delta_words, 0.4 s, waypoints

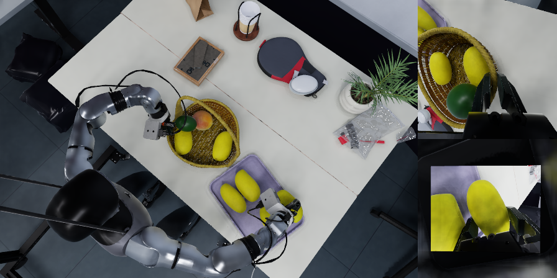R 267 1022 56, 49 78 39, 64 -62 46, 56. L -139 1001 301, 24 89 -38, -92 34 22, 11. Camera 1075, 0 96 27, 100 0 0

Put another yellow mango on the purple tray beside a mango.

R down 4 away 1 tipnear 1 open 15 L right 0 close 11
